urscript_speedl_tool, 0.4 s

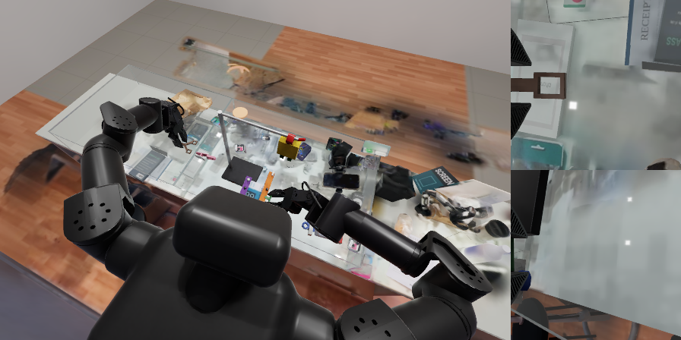R 56 816 341, -58 74 35, -37 14 -92, 30. L -379 881 679, 1 100 0, 33 0 94, 33. Camera 894, 0 86 51, 100 0 0

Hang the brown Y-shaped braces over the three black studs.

speedl(in_tool([0.000, 0.000, 0.000, 0.00, 0.00, 0.00]), a=5) # right
rq_move(255) # right
speedl(in_tool([0.001, 0.000, 0.000, -0.01, 0.01, 0.01]), a=5) # left
rq_move(255) # left
